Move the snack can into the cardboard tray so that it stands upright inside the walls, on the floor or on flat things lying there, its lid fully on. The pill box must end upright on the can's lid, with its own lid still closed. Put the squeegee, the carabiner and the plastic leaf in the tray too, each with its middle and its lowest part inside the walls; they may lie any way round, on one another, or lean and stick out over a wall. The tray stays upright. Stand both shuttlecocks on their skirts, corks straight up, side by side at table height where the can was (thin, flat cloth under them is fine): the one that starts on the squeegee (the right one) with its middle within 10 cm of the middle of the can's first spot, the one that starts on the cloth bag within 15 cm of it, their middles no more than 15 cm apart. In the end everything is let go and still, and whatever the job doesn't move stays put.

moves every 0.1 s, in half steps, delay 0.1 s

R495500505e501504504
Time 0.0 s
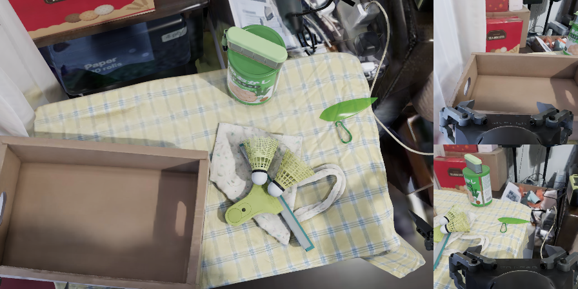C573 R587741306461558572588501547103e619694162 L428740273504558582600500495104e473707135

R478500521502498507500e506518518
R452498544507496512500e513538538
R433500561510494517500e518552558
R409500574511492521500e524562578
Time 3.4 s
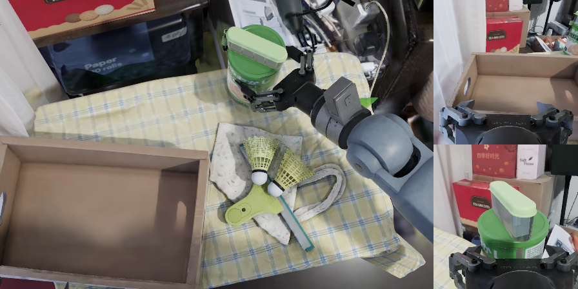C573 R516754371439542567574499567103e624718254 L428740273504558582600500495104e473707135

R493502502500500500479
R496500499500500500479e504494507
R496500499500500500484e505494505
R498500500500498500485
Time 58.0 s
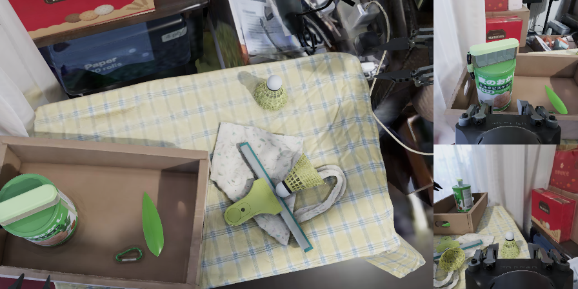C573 R566736361407536503505503600049e643670277 L429740273504558581600500494040e452686125

R503498503
hold
hold
hold
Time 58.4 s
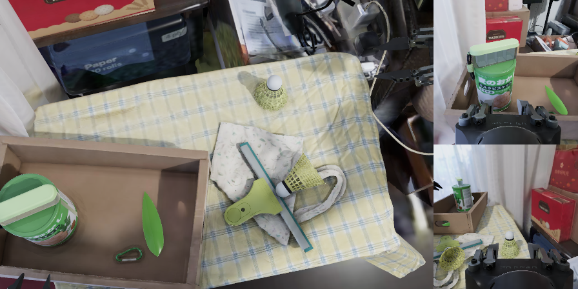C573 R567736361407536504505503600049e643669277 L428740273504558581600500495040e452686125

hold
L502498500e498498500
L504496507502502500500e487496501
L510492517504508501500e469492507
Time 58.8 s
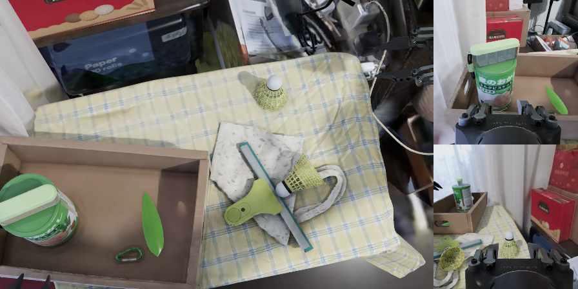C573 R567736361407536504505503600049e643669277 L428740273504558582600500495040e450686125

L515490524504512501500e452488511
L517488529501514502500e438484517
L522486534503516503500e426478523
L531482541506518501500e416472530
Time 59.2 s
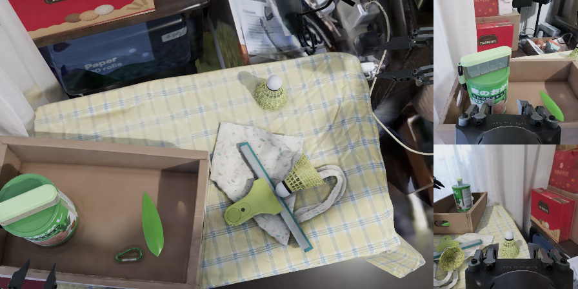C573 R567736361407536504505503600049e643669277 L432738278511556582599502486040e440683128

L537486542504520501500e407466541
L543486544503524503500e400462553
L548486547503524503500e397458565
L556488547502524500500e398454577
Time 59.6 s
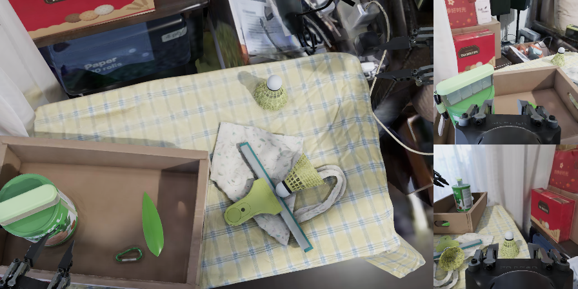C573 R567736361407536504505503600049e643669277 L440734288523553582596504471040e421675138

L565490545500526500500e399448590
L567492544500528500500e404442604
L572496543500528500500e413438616
L575502537498526501500e423436627
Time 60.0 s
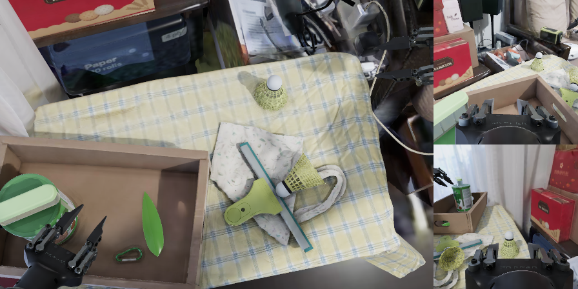C573 R567736361407536504505503600049e643669277 L453731297538552577589503454040e401664157

L580508533496524501500e437436637
L585510530494524500500e451436646
L584514525493524502500e466436652
L585516522493522502500e482438654
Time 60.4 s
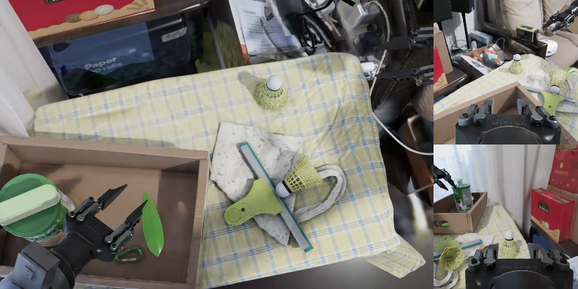C573 R567736361407536504505503600049e643669277 L470733304551554567579502439040e389651185

L580522516493520504500e498438654
L581524514493520504500e513444652
L581530508493518504500e528448649
L575534505492516506500e540452642
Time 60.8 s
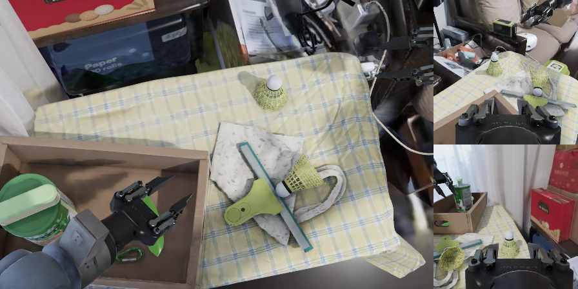C573 R567736361407536504505503600049e643669277 L488737308558558557570500428040e389639217

L572534500492516508500e553458633
L566534498494514507500e560464620
L561534495494512507500e567470610
L556536491494510509500e570474600
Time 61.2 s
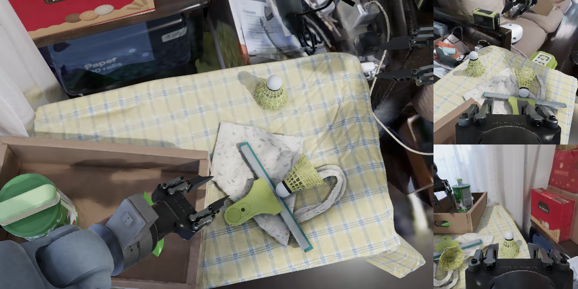C573 R567736361407536504505503600049e643669277 L502743308561563547562499422040e400631243

L551530492496510507500e571478586
L546530491496508507500e568484575
L537528493498506508500e561488561
L533522492499506506500e554492549
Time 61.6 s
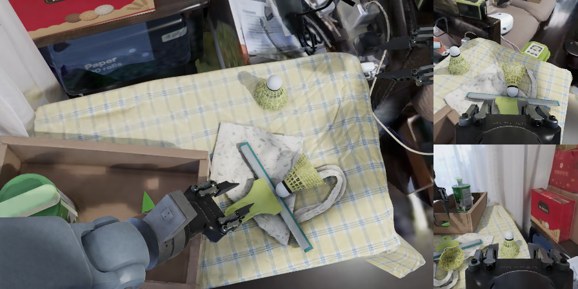C573 R567736361407536504505503600049e643669277 L512750306560568542558499418040e414626260

L525518492499506504500e544494538
L517512496e532496527
L509508498e519498515
L502504499e507500506
